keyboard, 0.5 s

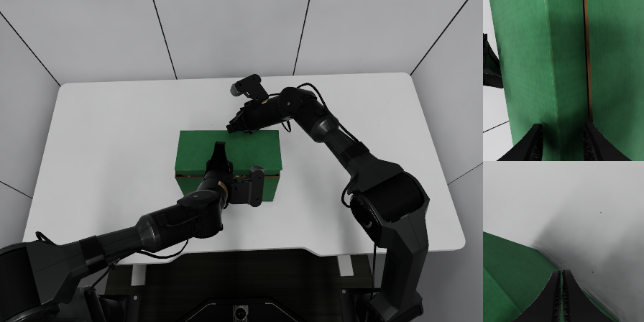R -14 702 433, -59 77 26, 72 34 61, 0. L -38 671 290, 10 74 67, -8 68 -73, 28. Camera 880, 0 91 42, 100 0 0

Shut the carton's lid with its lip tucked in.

L> d1 f9 x4
